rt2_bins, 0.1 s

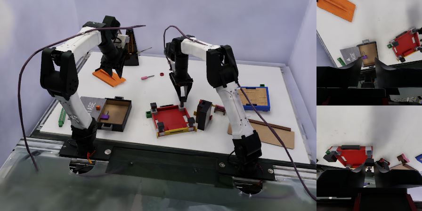R 316 -43 75, -2 -2 -100, 38 -93 1, 25. L 277 243 199, 48 -12 -87, -20 -98 2, 40. Camera -714 -79 863, 77 11 -63, 14 -99 0

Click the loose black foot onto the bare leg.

0 128 128 128 128 128 128 227 128 128 128 128 128 128 142
